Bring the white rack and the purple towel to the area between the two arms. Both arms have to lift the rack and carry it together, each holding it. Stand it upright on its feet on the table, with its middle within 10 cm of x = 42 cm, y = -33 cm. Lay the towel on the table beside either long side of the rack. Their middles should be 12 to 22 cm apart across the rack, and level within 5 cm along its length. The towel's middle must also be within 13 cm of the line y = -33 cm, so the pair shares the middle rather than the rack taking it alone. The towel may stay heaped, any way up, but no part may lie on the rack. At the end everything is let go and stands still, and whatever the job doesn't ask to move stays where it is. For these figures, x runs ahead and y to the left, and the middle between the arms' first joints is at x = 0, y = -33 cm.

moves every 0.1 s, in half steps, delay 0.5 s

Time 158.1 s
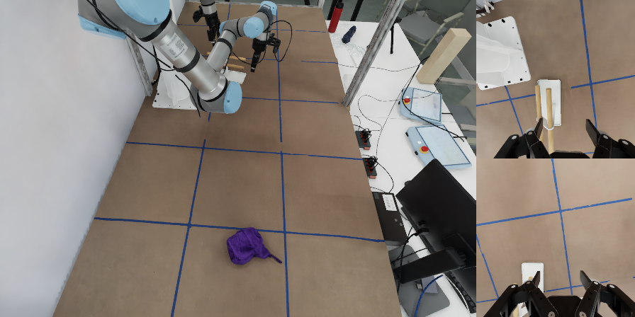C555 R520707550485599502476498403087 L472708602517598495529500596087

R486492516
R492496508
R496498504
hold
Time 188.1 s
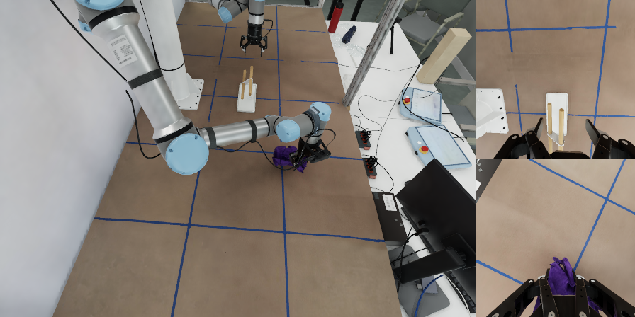C555 R573732408499600493406496467048 L524706566499598482600500492087

R479496713504536496490
R472494715504536498490
R462492729504538498490
R454488737506540498490
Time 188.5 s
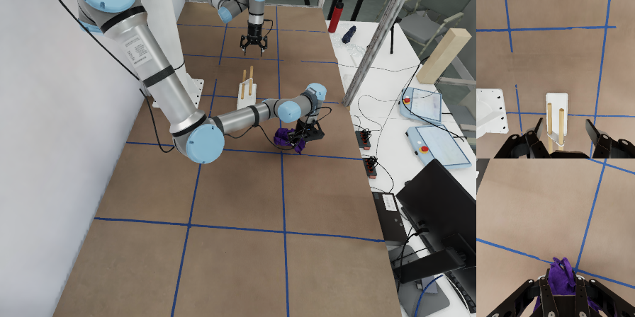C555 R575733436499600494401498483048 L524706566499598482600500492087

R446486733506540498490
R442484720506538498490
R441482702506536498490
R443480682504532500490
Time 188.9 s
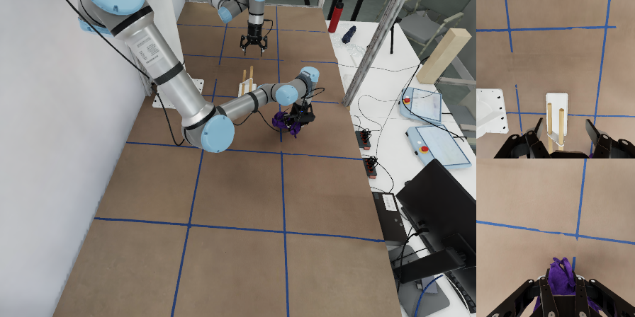C555 R572733461500600495400500499048 L524706566499598482600500492087

R446480657504528500490
R453482633504524500490
R461486605504518500490
R472488577502514500490
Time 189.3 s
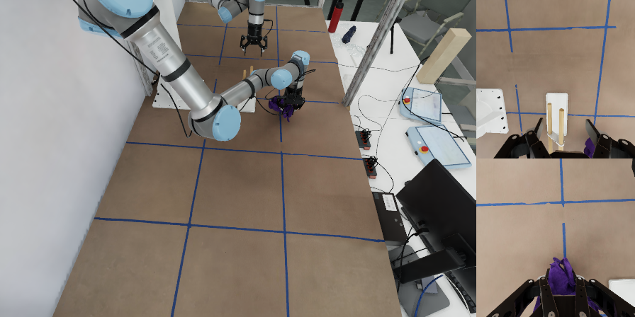C555 R566732488500600497401500515048 L524706566499598482600500492087

R481492551502508500490
R489494530
R492496518
R496498510
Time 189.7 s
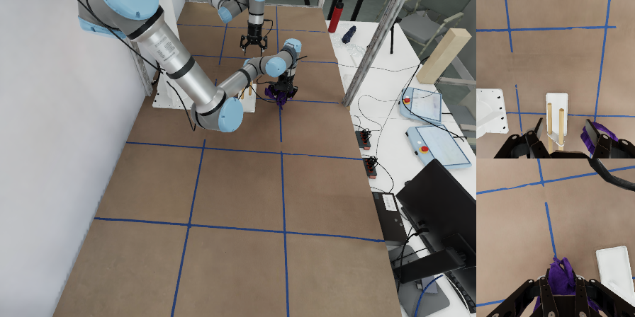C555 R560729506500600499404500527048 L524706566499598482600500492087

R496498506
R498498506
hold
hold
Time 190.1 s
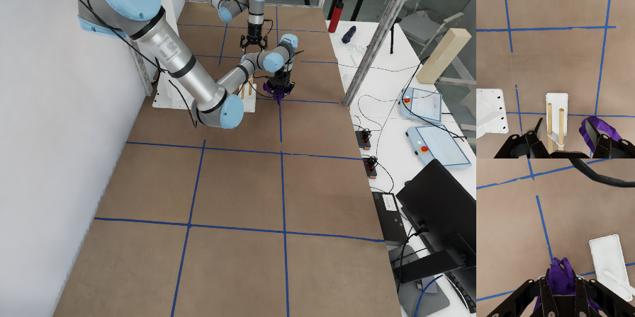C555 R558729512500600500405500530048 L524706566499598482600500492087

hold
hold
hold
hold
